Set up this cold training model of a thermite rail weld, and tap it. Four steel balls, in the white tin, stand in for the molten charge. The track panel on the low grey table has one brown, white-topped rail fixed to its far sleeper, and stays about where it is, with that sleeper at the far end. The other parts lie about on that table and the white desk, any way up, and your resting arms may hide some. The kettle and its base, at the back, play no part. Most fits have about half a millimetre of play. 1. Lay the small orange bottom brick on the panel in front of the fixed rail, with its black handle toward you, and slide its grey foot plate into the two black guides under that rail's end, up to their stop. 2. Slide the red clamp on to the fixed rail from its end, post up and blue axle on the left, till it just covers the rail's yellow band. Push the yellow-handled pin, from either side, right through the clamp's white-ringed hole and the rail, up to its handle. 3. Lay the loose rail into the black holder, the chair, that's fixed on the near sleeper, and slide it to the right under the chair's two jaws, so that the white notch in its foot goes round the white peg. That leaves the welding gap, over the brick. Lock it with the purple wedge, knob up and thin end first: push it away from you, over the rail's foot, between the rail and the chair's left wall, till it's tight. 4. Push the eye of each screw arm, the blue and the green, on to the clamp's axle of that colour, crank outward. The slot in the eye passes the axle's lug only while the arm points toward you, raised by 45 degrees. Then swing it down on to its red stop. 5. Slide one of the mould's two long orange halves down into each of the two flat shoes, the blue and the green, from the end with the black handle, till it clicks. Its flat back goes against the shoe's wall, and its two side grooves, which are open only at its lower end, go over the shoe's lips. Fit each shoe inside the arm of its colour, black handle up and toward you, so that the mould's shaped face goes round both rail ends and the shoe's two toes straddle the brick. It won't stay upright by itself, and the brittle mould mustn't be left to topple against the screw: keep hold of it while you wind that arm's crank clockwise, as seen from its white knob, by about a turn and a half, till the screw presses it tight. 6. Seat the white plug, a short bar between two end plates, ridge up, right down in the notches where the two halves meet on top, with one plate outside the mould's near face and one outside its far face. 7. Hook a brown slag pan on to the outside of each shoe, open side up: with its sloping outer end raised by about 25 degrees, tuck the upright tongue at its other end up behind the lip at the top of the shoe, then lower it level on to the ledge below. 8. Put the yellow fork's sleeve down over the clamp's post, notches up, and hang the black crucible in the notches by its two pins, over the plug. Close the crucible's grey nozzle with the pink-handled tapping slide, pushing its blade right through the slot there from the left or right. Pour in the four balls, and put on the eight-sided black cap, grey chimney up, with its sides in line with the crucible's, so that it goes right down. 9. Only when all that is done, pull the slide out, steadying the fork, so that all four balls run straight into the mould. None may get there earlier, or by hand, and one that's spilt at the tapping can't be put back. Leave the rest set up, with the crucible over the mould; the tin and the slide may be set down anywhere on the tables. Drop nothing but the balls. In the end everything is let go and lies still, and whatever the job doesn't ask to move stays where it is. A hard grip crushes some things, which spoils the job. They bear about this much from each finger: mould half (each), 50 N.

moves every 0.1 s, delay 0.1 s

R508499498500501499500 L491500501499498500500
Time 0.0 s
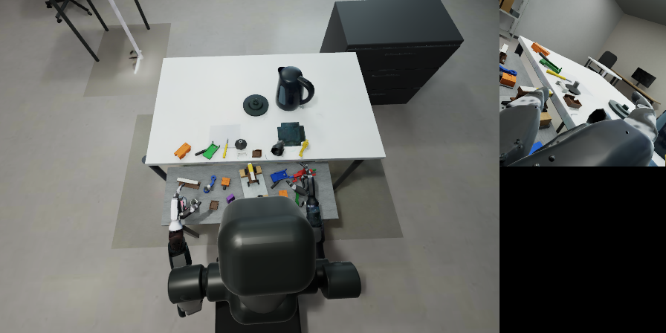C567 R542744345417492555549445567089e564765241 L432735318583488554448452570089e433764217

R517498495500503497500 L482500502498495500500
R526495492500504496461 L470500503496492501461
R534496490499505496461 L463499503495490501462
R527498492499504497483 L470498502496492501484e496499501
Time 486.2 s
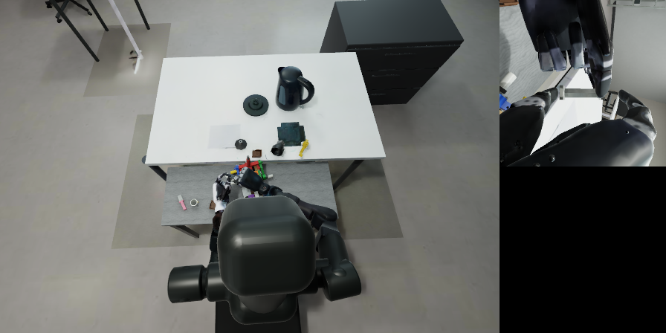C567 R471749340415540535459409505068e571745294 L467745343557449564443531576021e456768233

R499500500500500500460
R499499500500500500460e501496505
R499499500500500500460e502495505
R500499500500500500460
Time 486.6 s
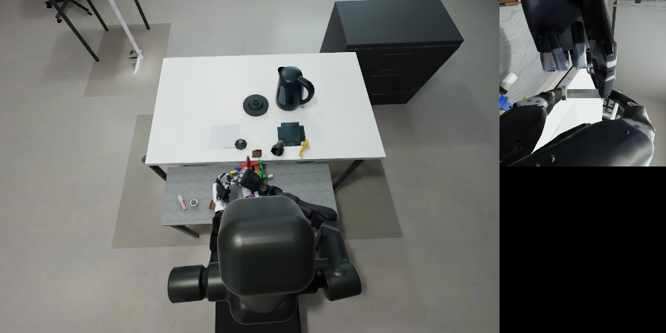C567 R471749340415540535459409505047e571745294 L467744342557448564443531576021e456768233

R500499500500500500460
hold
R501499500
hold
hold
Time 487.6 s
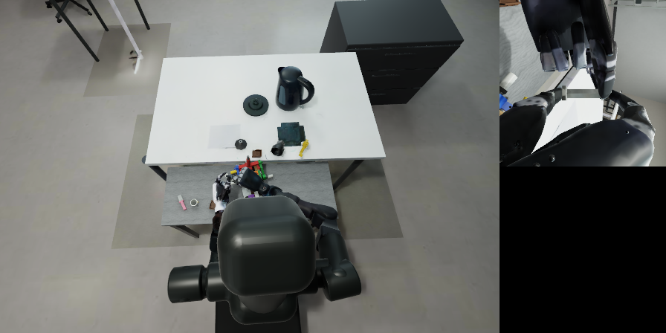C567 R471749340415540535459409505047e572744295 L467745342557448564443531576033e456768233

R501503501 L500499500500500500506e495500501
R501503501 Le495500501
R501502501
R500502500 L497500498
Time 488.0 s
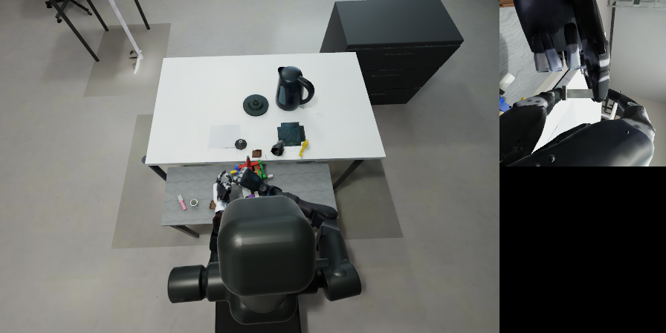C567 R471748340415540535459409504047e572744295 L467745342558449564444532576045e455768233

L495502496
L492506493
L491508491
L493506493e488500493
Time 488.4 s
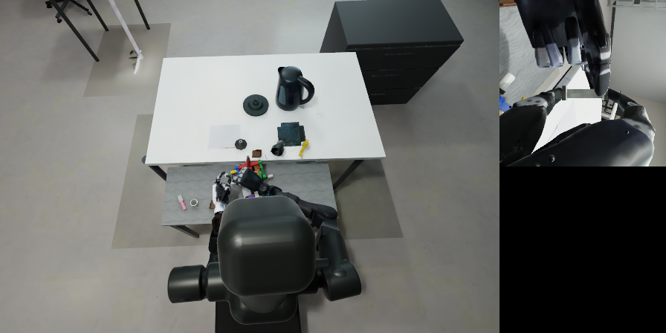C567 R471749340415540535459409504047e572744295 L466746341558448563444531577045e454768231

L494505494e489500494
L495505495
L495505494
L494506494
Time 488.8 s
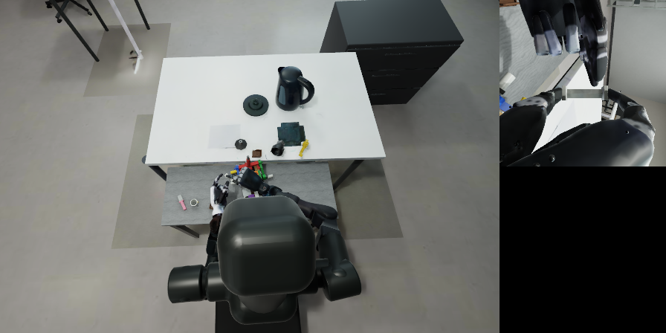C567 R471749340415540535459409504047e572744295 L464747339557449564443531576045e451768229

L494506494
L494505495
L496504496
L498502498
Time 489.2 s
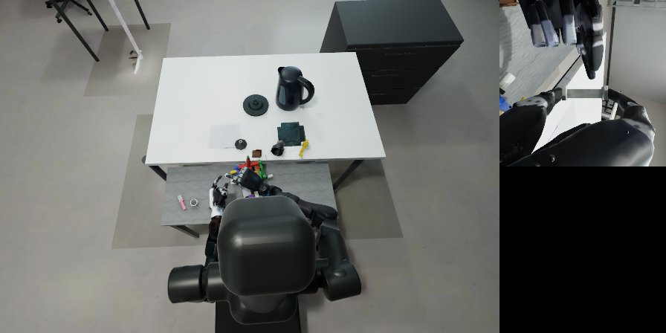C567 R471749340415540535459409504047e572744295 L463749337558449564444531576045e450767227

L499502499
hold
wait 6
R504499501494504499490 L490497498501499503500
R507498501487508497490 L481495495502498507500
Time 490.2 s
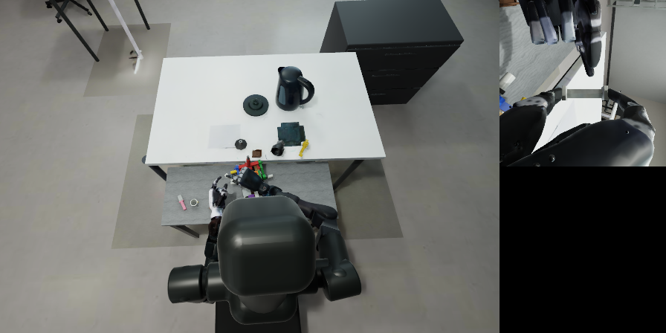C567 R471749340416541535458409506047e572744295 L462749337558449564443531576046e449767226

R509497498485508497490 L471492492504497512500
R513497498486507498490 L465490490504496514500
R511499498490505498490 L472491492503497511500
R512499499490505498490 L472492491503497512500
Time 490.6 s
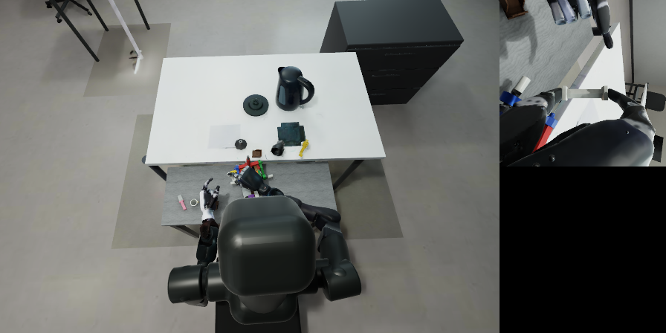C567 R474748340422552535455415527047e575745292 L451747334562455565437521575046e441766223

R513500500488506497490 L469491490504497514500
R512499500490505498490e503509486 L472492491503497512500
R512500500490505498490e500512484 L470492491503497513500
R514502501488507498490 L468491490503498514500
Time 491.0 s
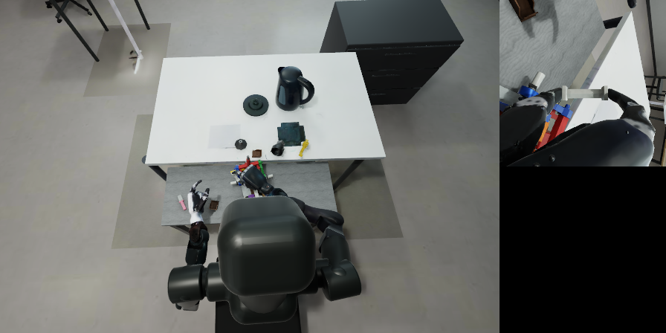C567 R478748341427560533454421540047e578746290 L442745330565463566432509573046e433764220

R509501499490505499490 L472493491503498512500
R509499499489505499490e494510487 L471493491503497513500
R513500502487507498490e491512486 L468492491503497515500
R509499501490506500490 L474494493502498512500
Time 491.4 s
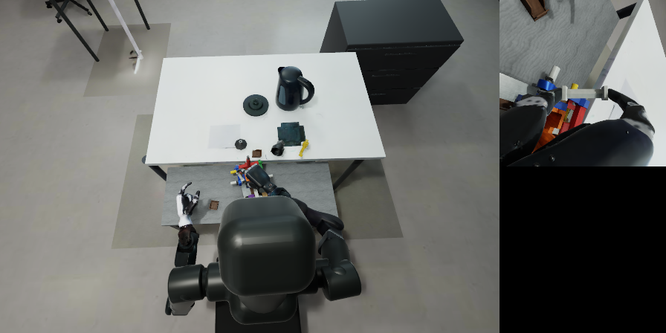C567 R483749343433569528454432557047e577749286 L430741326569473567430493571046e423760216

R507499499490506500490 L472493494503497513500
R510499500487507498490e477515484 L469492493504497516500
R507496501491505500490e475516483 L476495494502497512500
R504496499490506503490 L474495494502497512500e492494494
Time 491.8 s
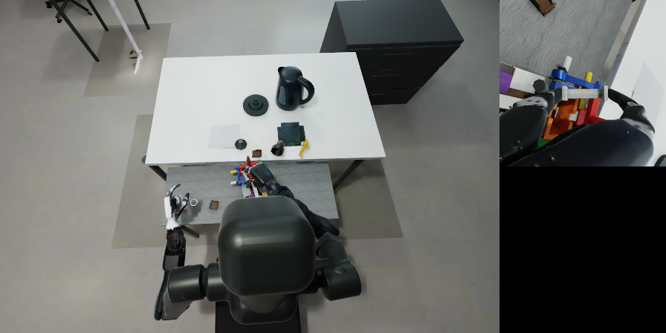C567 R489750345439576524457444571047e573753282 L419738323571483568430477567046e415756213

R506500497486507500490 L472494492503496515500e492494494
R504497498490506501490e463512485 L477495495502496511500
R501495500490506503490e461509489 L481497495501497509500
R503500499486507501490 L482497494501497511500
